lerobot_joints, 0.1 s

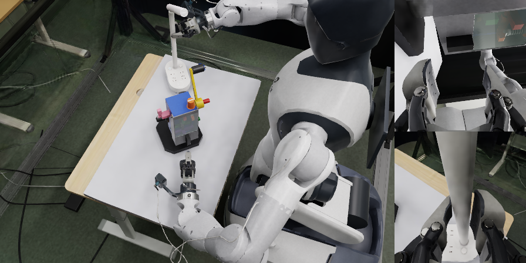R joints -27 -21 17 -89 -13 -16 9, 601 -268 255, 79 57 -23, 59 -81 0, 23. L joints 61 -30 -9 -83 -64 -55 -38, 359 180 113, 38 -92 9, -8 6 99, 59. Camera 110 743 1244, 19 -51 -84, -94 -35 0
{"right_j1.pos": -26.5, "right_j2.pos": -20.7, "right_j3.pos": 17.4, "right_j4.pos": -89.4, "right_j5.pos": -12.9, "right_j6.pos": -16.2, "right_j7.pos": 8.9, "right_grip.pos": 18, "left_j1.pos": 61.1, "left_j2.pos": -29.8, "left_j3.pos": -8.9, "left_j4.pos": -82.7, "left_j5.pos": -63.5, "left_j6.pos": -54.7, "left_j7.pos": -37.8, "left_grip.pos": 47}

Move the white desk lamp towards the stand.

{"right_j1.pos": -26.0, "right_j2.pos": -21.6, "right_j3.pos": 17.6, "right_j4.pos": -87.4, "right_j5.pos": -13.0, "right_j6.pos": -20.0, "right_j7.pos": 8.2, "right_grip.pos": 0, "left_j1.pos": 61.1, "left_j2.pos": -29.8, "left_j3.pos": -8.9, "left_j4.pos": -82.7, "left_j5.pos": -63.5, "left_j6.pos": -54.7, "left_j7.pos": -37.8, "left_grip.pos": 47}
